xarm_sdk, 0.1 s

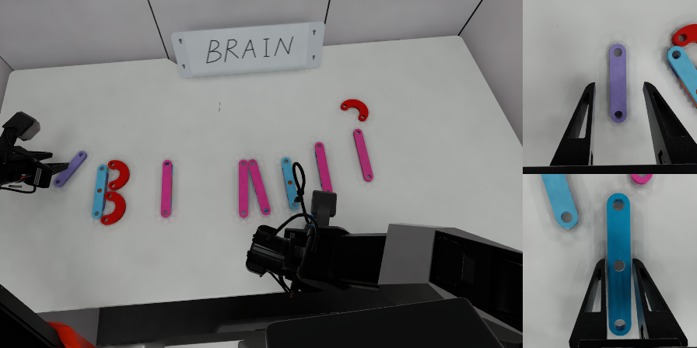R 226 -73 25, 59 -18 -79, -25 -97 3, 21. L 420 455 55, 50 -35 -79, -58 -82 0, 41. Camera 61 52 712, 40 -4 -91, -10 -99 0
right.set_servo_cartesian([226.4, -73.0, 25.2, 178.0, -38.2, -13.3])
right.set_gripper_position(176)
left.set_servo_cartesian([420.0, 454.9, 55.0, -179.7, -37.9, -35.3])
left.set_gripper_position(342)

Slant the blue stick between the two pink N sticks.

right.set_servo_cartesian([232.4, -70.5, 63.2, 179.3, -38.5, -14.1])
right.set_gripper_position(80)
left.set_servo_cartesian([419.8, 454.7, 55.0, -179.6, -38.0, -35.4])
left.set_gripper_position(345)
